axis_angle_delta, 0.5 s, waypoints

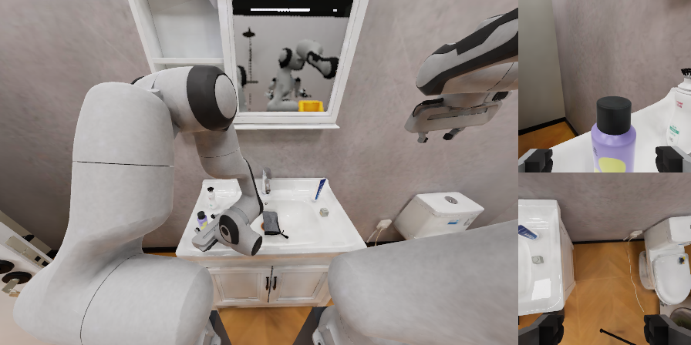R 366 -558 429, 9 -17 -98, -9 -98 16, 60. L 364 248 39, 55 81 -23, 83 -56 -1, 77. Camera -98 25 612, 83 -3 -55, -3 -100 0

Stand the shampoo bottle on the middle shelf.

right position: 0.0 0.0 0.0; rotation: 0.91 -0.37 0.18 0.1
left position: 2.2 1.7 -1.9; rotation: -0.44 0.57 -0.69 1.5; gripper: 7.7
